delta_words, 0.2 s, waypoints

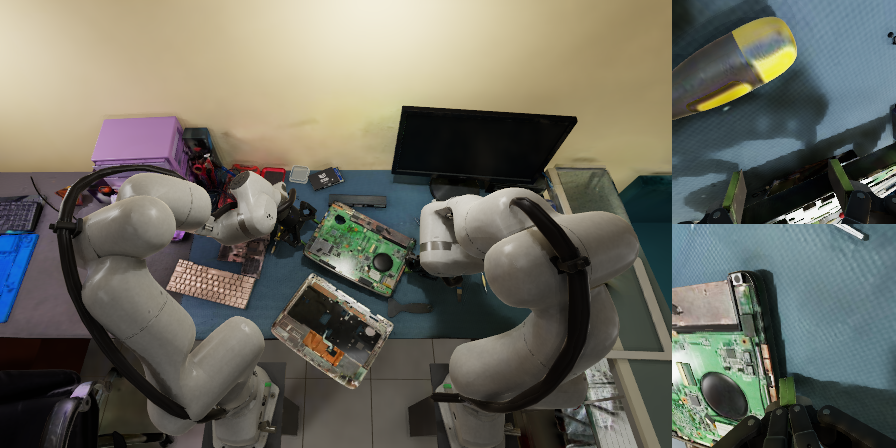R 206 1158 473, -42 88 24, 77 48 -42, 0. L -105 1154 600, 50 86 -3, 50 -26 83, 78. Camera 1178, -2 88 48, 100 2 0

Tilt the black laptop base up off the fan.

R left 9 up 3 away 4 tipleft 1 L right 12 up 5 near 6 tipaway 1 tipright 5 close 1
